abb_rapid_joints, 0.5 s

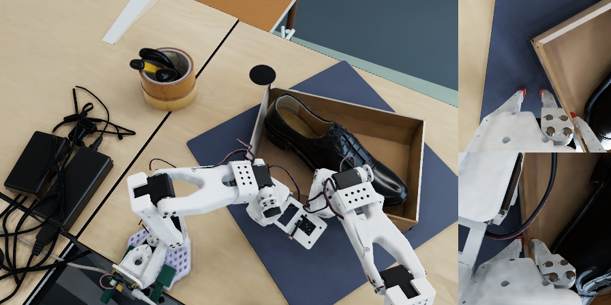R joints -51 17 -19 74 -33, 193 3 38, 20 16 -97, 96 18 23, 6. L joints 44 -14 31 58 37, 144 52 18, 16 -16 -97, 96 -19 19, 20. Camera -140 -5 695, 44 23 -87, 48 -88 1
T_ROB_R: MoveAbsJ [-51.3,16.5,-19.3,73.9,-32.8], vmax, fine, tool0;
T_ROB_R: g_MoveTo 5.9;
T_ROB_L: MoveAbsJ [43.7,-13.7,31.0,57.8,37.2], vmax, fine, tool0;
T_ROB_L: g_MoveTo 20.5;

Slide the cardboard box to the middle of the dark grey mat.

T_ROB_R: MoveAbsJ [-49.3,17.0,-19.4,73.7,-32.1], vmax, fine, tool0;
T_ROB_R: g_MoveTo 29.6;
T_ROB_L: MoveAbsJ [43.7,-12.2,31.8,58.1,36.6], vmax, fine, tool0;
T_ROB_L: g_MoveTo 19.7;
